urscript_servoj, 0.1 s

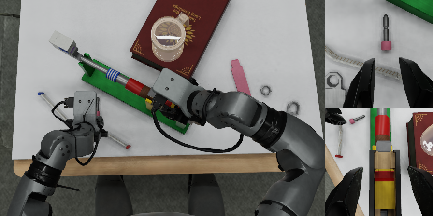R joints -61 -46 45 -15 81 70 -9, 289 -31 188, 31 50 -81, 86 -51 1, 53. L joints -21 39 -25 -4 -82 60 51, 271 156 47, 42 -2 -91, -7 -100 -1, 28. Camera 125 -11 952, 18 -1 -98, -4 -100 0
servoj([-1.0564, -0.8097, 0.7779, -0.2669, 1.4057, 1.2167, -0.1570]) # right
rq_move(90) # right
servoj([-0.3664, 0.6768, -0.4320, -0.0773, -1.4395, 1.0396, 0.8855]) # left
rq_move(169) # left

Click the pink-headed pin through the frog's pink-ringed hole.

rq_move(88) # right
servoj([-0.3777, 0.6676, -0.4548, -0.0411, -1.3934, 1.0177, 0.8312]) # left
rq_move(171) # left
